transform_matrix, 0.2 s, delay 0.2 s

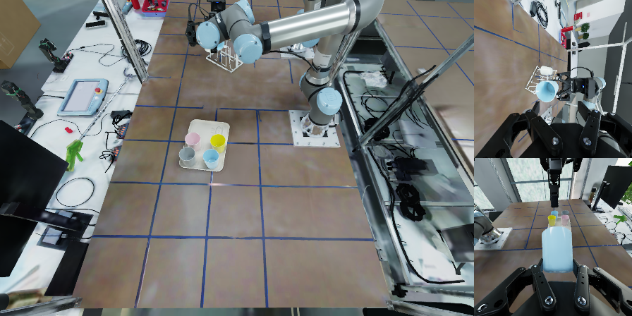R 542 24 289, -1 76 -65, 100 -3 -5, 62. L 546 146 380, 0 -88 -48, 2 -48 88, 81. Camera 456 1067 910, -3 -48 -88, -100 -1 4
right matrix: 0.061 0.998 -0.009 0.542 0.652 -0.033 0.758 0.024 0.756 -0.052 -0.653 0.289; gripper: 0.062
left matrix: 1.000 0.016 0.004 0.546 0.011 -0.475 -0.880 0.146 -0.012 0.880 -0.476 0.380; gripper: 0.081

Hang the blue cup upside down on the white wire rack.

right matrix: 0.202 0.977 -0.069 0.528 0.954 -0.180 0.241 -0.033 0.223 -0.114 -0.968 0.302; gripper: 0.022
left matrix: 1.000 0.006 0.009 0.544 0.011 -0.478 -0.878 0.173 -0.001 0.878 -0.478 0.396; gripper: 0.084
